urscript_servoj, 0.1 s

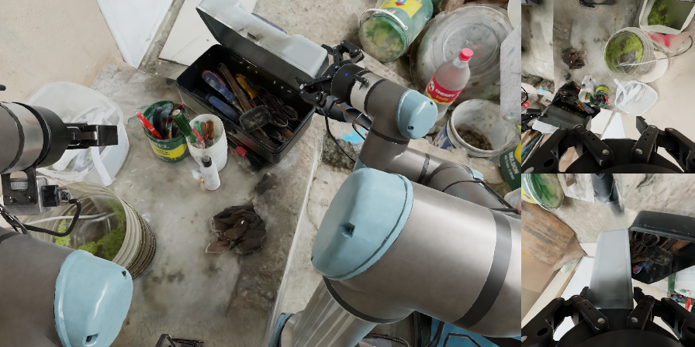R joints 67 -73 124 -187 -42 -60, 655 -128 369, 74 49 -47, -67 64 -37, 88. L joints 72 -127 112 -103 -82 -16, 371 270 569, 48 0 -88, -1 100 0, 88. Camera 75 13 1112, 39 -3 -92, -3 -100 2
servoj([1.1678, -1.2760, 2.1588, -3.2595, -0.7367, -1.0495]) # right
rq_move(0) # right
servoj([1.2596, -2.2158, 1.9535, -1.7917, -1.4238, -0.2808]) # left
rq_move(0) # left

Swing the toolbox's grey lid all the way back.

servoj([1.1317, -1.2394, 2.0885, -3.1299, -0.6462, -1.0157]) # right
